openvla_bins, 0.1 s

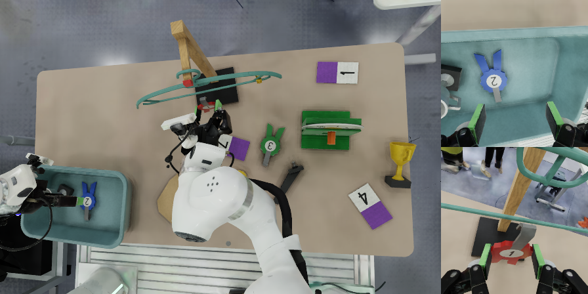R -33 -105 748, 7 -84 53, 89 -19 -42, 58. L -436 155 826, 35 19 92, 93 3 -37, 80. Camera 860, -19 -6 -98

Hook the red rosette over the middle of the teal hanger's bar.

128 128 128 128 128 128 52 126 130 134 131 120 118 236
